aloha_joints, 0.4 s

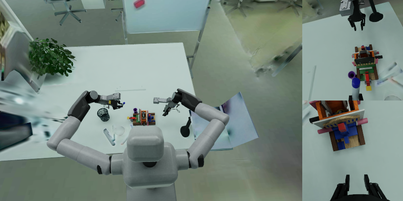R joints 88 47 -105 -88 45 43 48, 448 -144 109, 2 30 -95, 97 -25 -6, 31. L joints -93 65 99 -89 -40 5 -62, 472 192 233, 16 -62 -77, -97 3 -23, 14. Camera -170 4 1345, 51 -3 -86, -6 -100 0
[-1.616, 1.129, 1.722, -1.562, -0.697, 0.096, -1.075, 0.20, 1.544, 0.812, -1.841, -1.538, 0.786, 0.751, 0.846, 0.44]

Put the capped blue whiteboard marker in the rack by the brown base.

[-1.430, 0.995, 1.691, -1.466, -0.971, 0.108, -0.845, 0.00, 1.544, 0.812, -1.841, -1.538, 0.786, 0.751, 0.846, 0.46]
